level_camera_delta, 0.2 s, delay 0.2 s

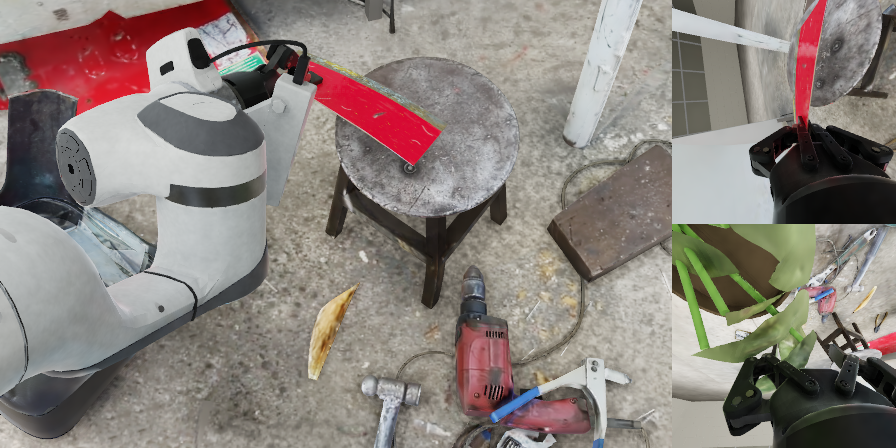R 375 706 140, 7 88 46, -98 -3 22, 88. L -31 745 545, 56 53 64, -29 85 -45, 6. Camera 1102, 0 90 43, 100 0 0

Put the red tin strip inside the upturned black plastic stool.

L499497495499500499494
